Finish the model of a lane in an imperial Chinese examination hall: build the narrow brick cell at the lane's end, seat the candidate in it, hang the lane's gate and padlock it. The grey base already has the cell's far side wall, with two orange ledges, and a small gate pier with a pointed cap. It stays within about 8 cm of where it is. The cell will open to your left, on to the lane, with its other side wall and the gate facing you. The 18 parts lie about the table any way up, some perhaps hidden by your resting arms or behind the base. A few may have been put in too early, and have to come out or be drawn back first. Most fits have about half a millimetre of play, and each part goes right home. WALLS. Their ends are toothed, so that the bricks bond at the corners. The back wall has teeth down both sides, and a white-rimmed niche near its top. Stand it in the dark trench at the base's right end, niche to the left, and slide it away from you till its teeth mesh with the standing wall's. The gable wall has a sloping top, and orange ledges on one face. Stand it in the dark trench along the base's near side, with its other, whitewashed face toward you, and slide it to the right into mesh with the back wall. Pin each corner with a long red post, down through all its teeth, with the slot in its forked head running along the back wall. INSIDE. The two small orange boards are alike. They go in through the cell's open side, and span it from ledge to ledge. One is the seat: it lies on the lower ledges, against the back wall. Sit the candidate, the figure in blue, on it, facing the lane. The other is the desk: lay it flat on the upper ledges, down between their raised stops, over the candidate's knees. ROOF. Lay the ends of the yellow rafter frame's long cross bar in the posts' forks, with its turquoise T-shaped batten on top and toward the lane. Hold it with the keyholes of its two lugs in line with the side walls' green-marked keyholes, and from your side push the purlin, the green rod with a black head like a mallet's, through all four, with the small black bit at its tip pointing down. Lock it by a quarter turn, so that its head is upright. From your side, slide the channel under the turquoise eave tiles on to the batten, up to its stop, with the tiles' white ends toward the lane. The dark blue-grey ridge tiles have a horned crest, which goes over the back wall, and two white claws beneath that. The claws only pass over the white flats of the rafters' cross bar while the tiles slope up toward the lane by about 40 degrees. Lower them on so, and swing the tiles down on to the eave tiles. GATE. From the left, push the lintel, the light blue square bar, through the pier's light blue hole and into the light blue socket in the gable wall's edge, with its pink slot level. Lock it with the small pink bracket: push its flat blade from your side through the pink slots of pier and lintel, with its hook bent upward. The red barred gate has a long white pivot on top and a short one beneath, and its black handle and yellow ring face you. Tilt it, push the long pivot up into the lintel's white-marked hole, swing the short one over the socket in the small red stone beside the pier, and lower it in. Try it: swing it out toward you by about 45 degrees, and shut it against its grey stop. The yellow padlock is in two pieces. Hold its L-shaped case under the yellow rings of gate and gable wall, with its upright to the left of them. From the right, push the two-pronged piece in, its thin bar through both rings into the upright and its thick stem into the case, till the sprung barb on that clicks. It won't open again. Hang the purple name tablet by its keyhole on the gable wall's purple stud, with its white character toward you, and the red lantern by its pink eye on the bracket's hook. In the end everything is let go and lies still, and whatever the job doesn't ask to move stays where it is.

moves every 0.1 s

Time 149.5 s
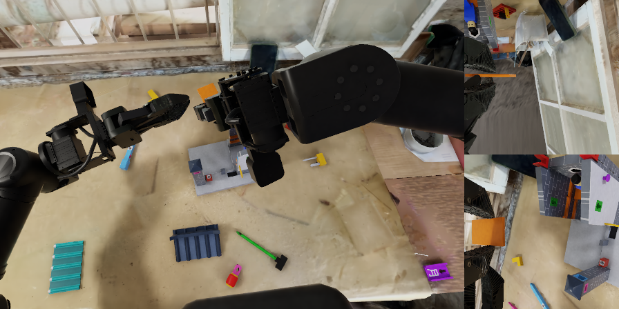C567 R492620331471577557411500454038e593572282 L479617331588499547507402484015e393624228

R498495502
R500495503
R500495502
R499497501
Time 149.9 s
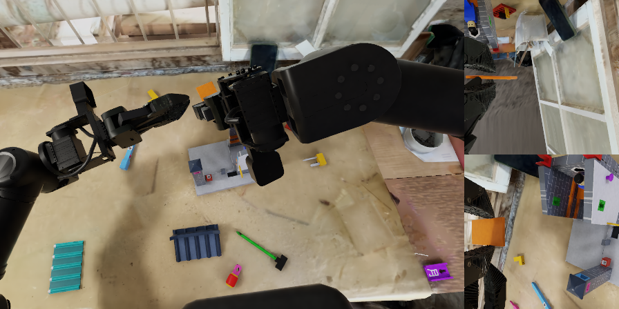C567 R492619331471577557411501454038e593571282 L479617331588499547507402484015e393624228

R500498501
hold
hold
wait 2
L505500502
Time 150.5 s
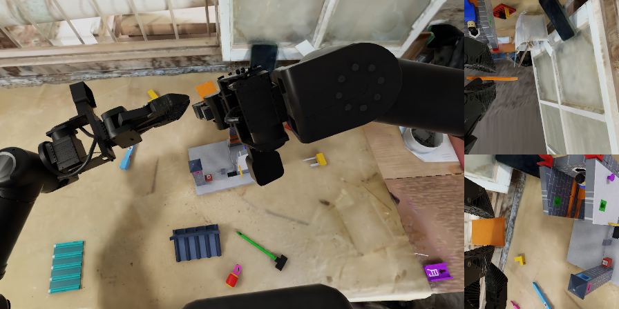C567 R492618331471576558411501454038e593571282 L479617331588498547507402484015e393625228

L509499503
L513499504501500501500
L514499505
L513500505
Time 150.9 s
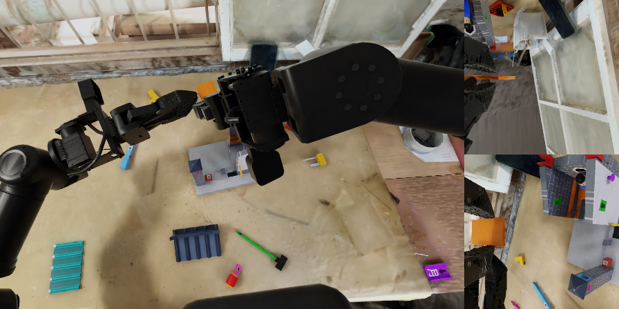C567 R492618331471576558411501454038e593571282 L484617333588498547507402483015e395626230

L512500505
L508500505
L506500504
L503501502500499501485
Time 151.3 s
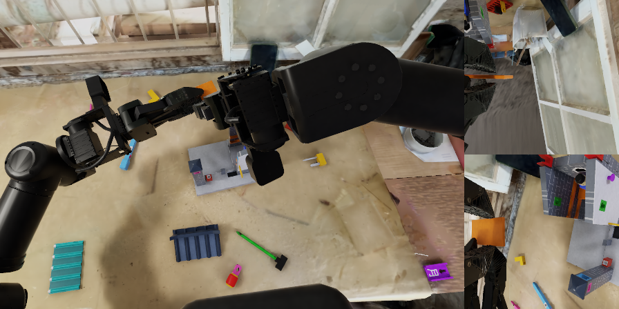C567 R492618331471576558411501454038e593571282 L487616335588498547507402483013e397627232

L501502501500500501485
L500502499500500501490
hold
hold
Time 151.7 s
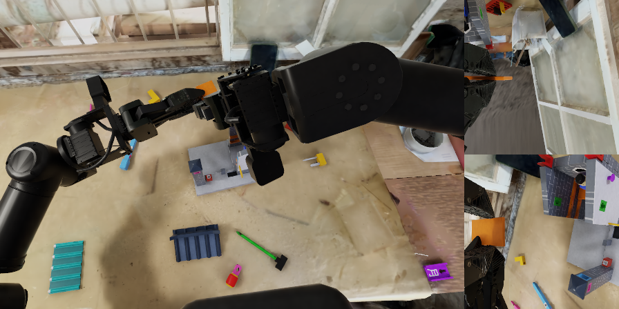C567 R492618331471576558411501454038e593571282 L487617335588499548508402483005e397628232

hold
hold
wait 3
R500501500500500500514
R500501500500500500513
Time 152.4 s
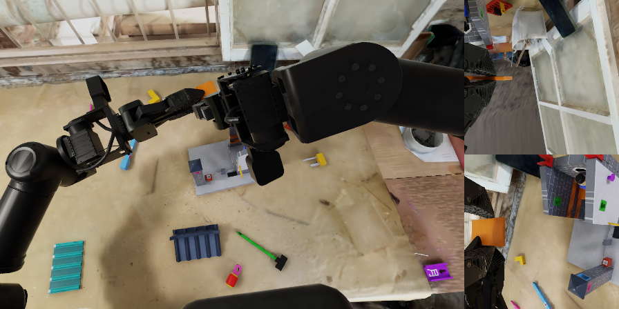C567 R492618331471576558411501454042e593571282 L487617335588499547508402483005e397627232

R500500500500500500511
R500500500500500500505
hold
hold
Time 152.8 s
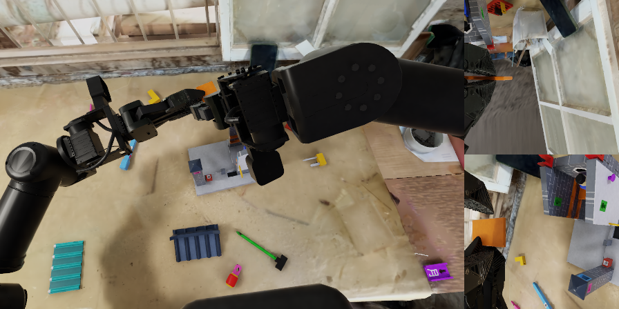C567 R492618331471576558411501454050e593571282 L487617335588499547508402483005e397627232

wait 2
R501497497
R502494495
R503489492
R504486491
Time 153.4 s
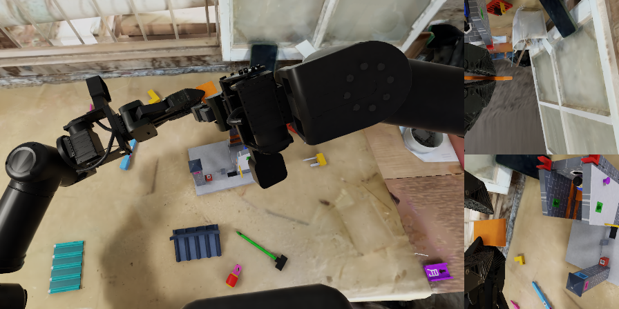C567 R493616329471577557411501454050e594570282 L487617335588499547508402483005e397627232

R505482489
R506479487
R505482489
R503487493
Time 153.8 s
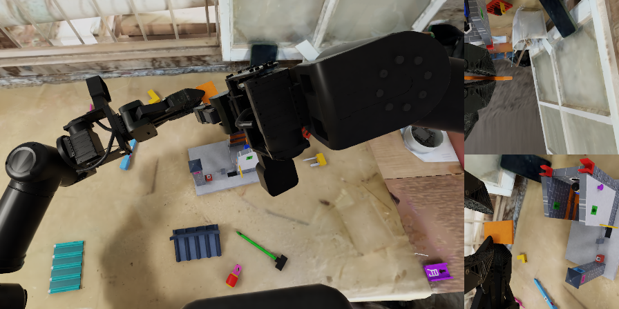C567 R495610325471577557411501454050e596568280 L487617335588499547508402483005e397627232

R501494497
R500496499
R500498499
hold
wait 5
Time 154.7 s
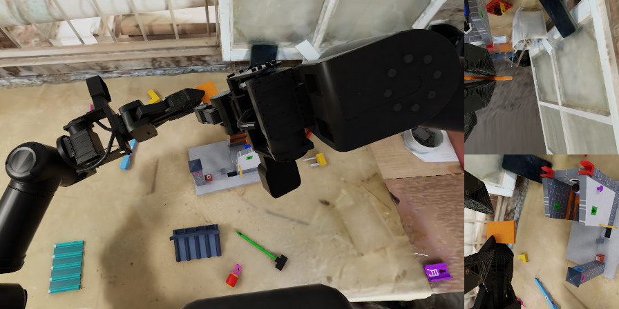C567 R496609324471576558411501454050e596567280 L487617335588499547508402483005e397627232

L501504500501502501497
L501508499501503503497
L503521502498504500497
L504534505494505497497
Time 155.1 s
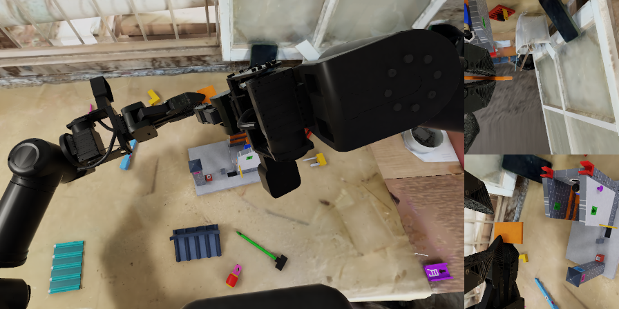C567 R496609324471576558411501454050e596567280 L487623335590501544509402484005e398628234

L501551494491505495497
L497556482491504494497
L501559476491504496497
L508555475493504497497
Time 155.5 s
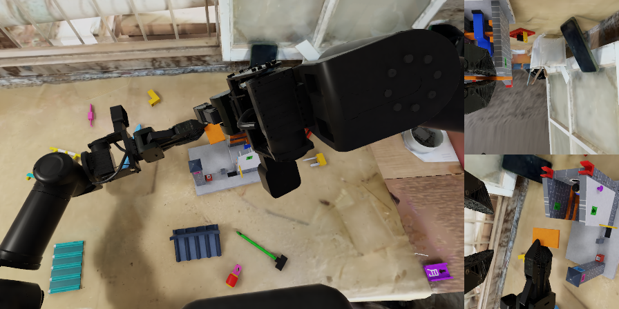C567 R496609324471576558411501454050e596567280 L487644329592499538502400494005e401633233

L513541480495504498497e512516494
L514534484495504499497
L511518491497502499497
L507512494
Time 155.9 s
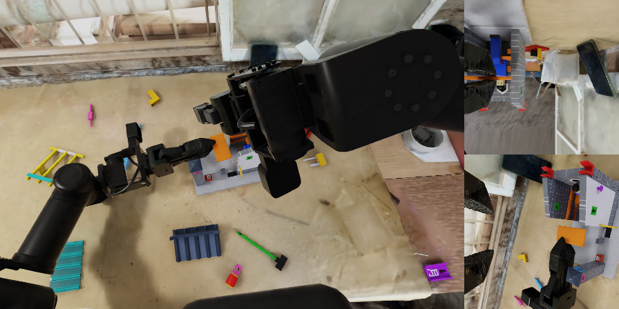C567 R496609324471576558411501454050e596567280 L491656324594501535501400499005e405637232

L504505496
L503501497
L502499499
hold
L502499499
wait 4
L502500500
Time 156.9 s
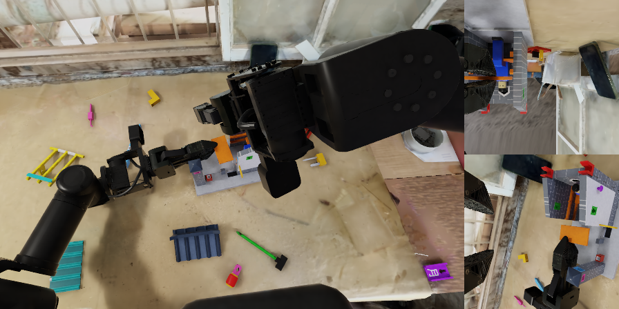C567 R496609324471576558411501454050e596567280 L492657323594500535501400499005e405638231

L503500501500501499497
L504500501
L505500502
L505500502
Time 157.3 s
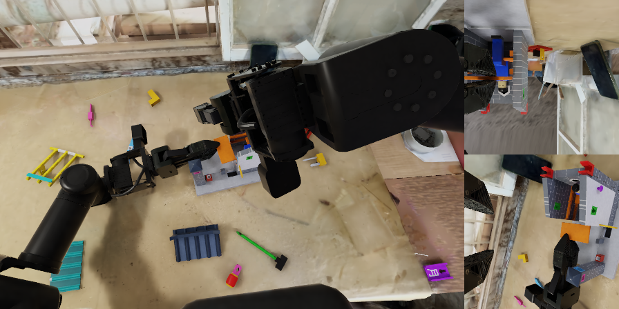C567 R496609324471576558411501454050e596567280 L494657324594499534499400500005e406638232

L505500502
L502500501
L501499499
L500499498
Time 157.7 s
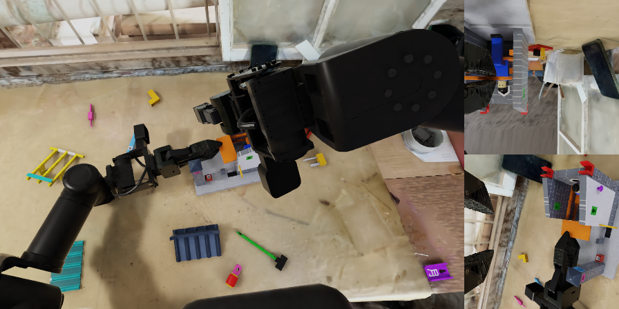C567 R496609324471576558411501454050e596567280 L495657323594499534499400499005e407639233

L499501498
L499501500500501501497
L500501500500503501497
L501500501500504500497
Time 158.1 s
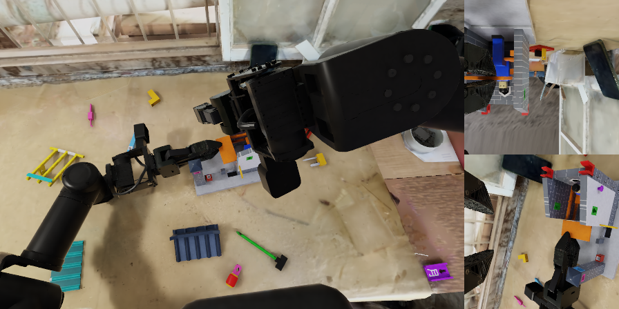C567 R496609324471576558411501454050e596567280 L495657323595499532500400499005e407638234

L502500502500505500497
L503500502500505500497
L502499502500504501497
L503499502
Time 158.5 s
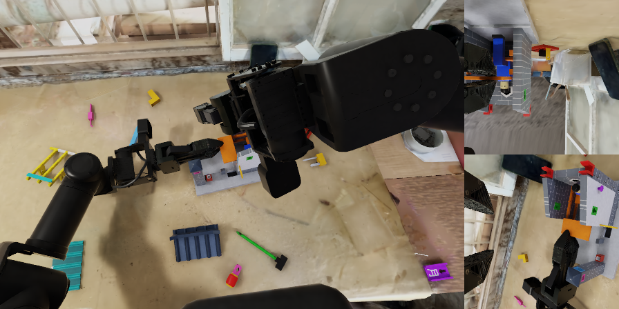C567 R496609324471576558411501454050e596567280 L496657324596500527500400500005e409637239

L504499503
L503500501
L500500501
hold
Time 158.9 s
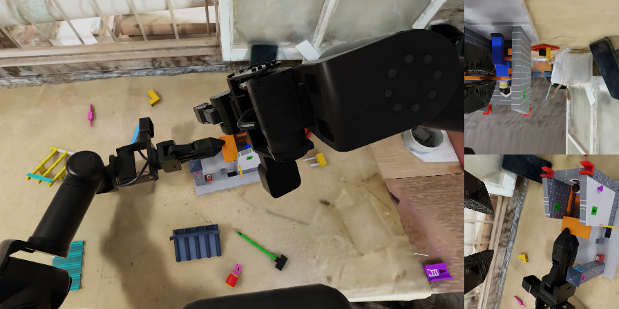C567 R496609324471576558411501454050e596567280 L497657325597500526500400500005e410637240

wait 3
L503501501
L506501502
L510500502500500502497
L510500503
L511498503500501501497
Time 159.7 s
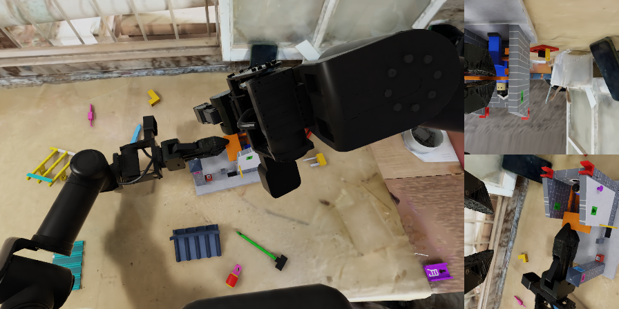C567 R496609324471576558411501454050e596567280 L500657325597502526502400500005e411637241

L511499503
L509499503500500503497
L507501502499500505497
L505500501499500505497
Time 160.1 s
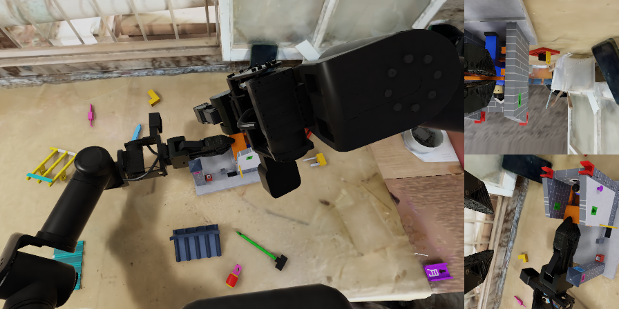C567 R496609324471576558411501454050e596567280 L504657326596507525507400501005e412637242

L504501501500500504497
L503500501
L503500501
L503500502
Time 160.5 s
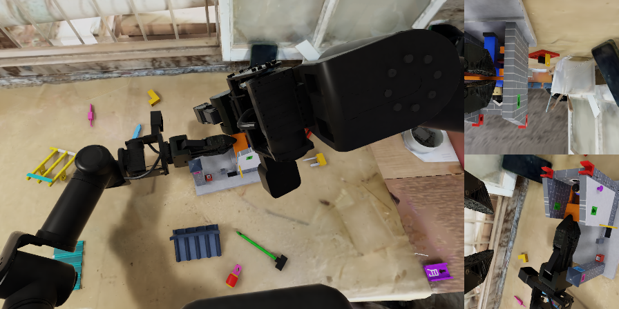C567 R496609324471576558411501454050e596567280 L505658327596510525510400501005e412637243

L504500501
L502500501500500498497
L501501501501500497497
L501502500501500496497
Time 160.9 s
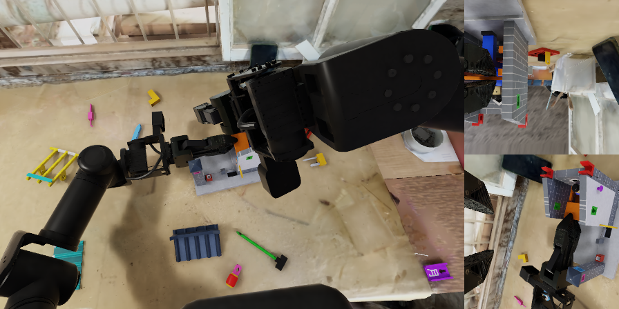C567 R496609324471576558411501454050e596567280 L506658327597506525507400500005e413637243

L501502500501499495497
L501502500501499495497
L501502500501500495497
L500501500
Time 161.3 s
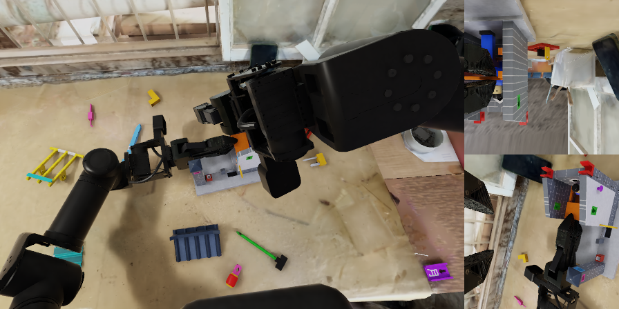C567 R496609324471576558411501454050e596567280 L506658327597500526500400498005e415638243

hold
hold
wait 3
L500500500500500500514
L500500500500500500512
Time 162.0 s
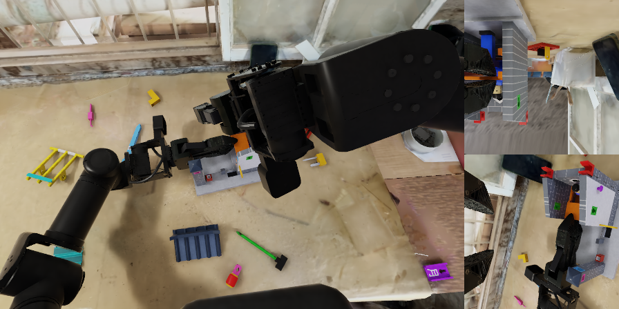C567 R496609324471576558411501454050e596567280 L506658327597499526500400498008e415638243

L500500500500500500510
hold
hold
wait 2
L496500499
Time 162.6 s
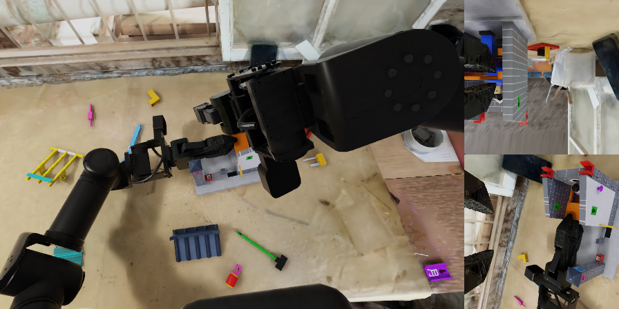C567 R496609324471576558411501454050e596567280 L505658327597499525500400498015e415638243

L493500499
L488500498
L486500498
L482500497
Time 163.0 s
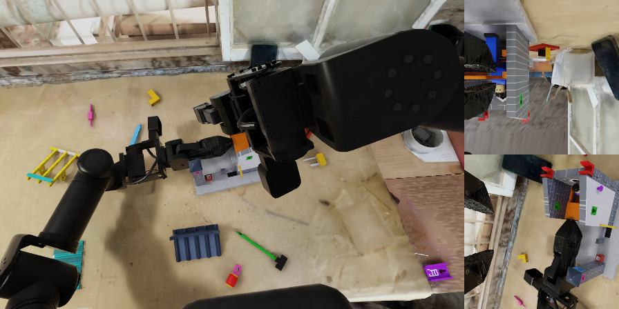C567 R496609324471576558411501454050e596567280 L501658326597499525500400498015e413637242

L480501496
L483501497
L488501498
L494500499
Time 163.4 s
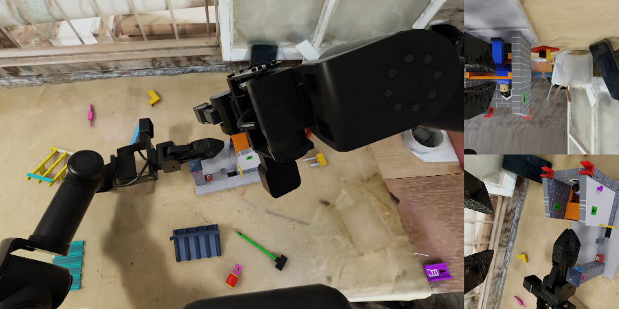C567 R496609324471576558411501454050e596567280 L496658324597499525500400498015e410636241

L497500500
hold
hold
R502497502499501501500 L497497500502502501538
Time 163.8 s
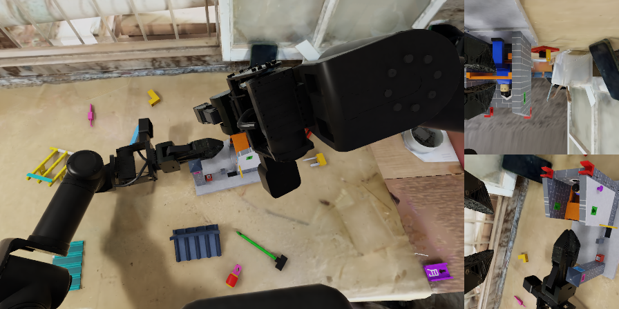C567 R496609324471576557411500454050e597567279 L496659324597499525500400498019e410635242

R504493503499501503500 L496495499504504502538
R510481507499502507500 L493486498510509503530
R516472509499503509500 L491481495515513505513
R524464513500504511500 L490472496520516506500
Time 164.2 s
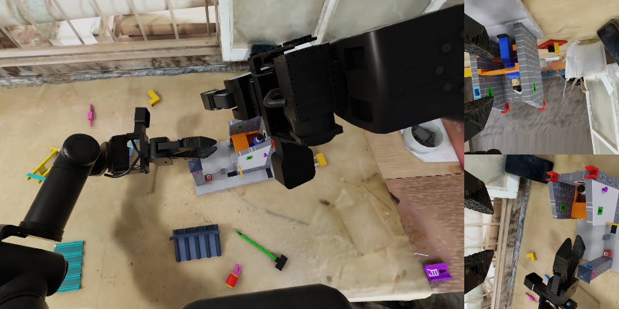C567 R500601326465574557410491457050e602567276 L493654322599502510504402482052e409629248

R527461513500504512500 L490468492523518507500
R526466511500504510500 L492462486526522506500
R522473508500503508500e517506490 L493460481527524505500
R515483505500502505500e510507494 L500457472526527502500
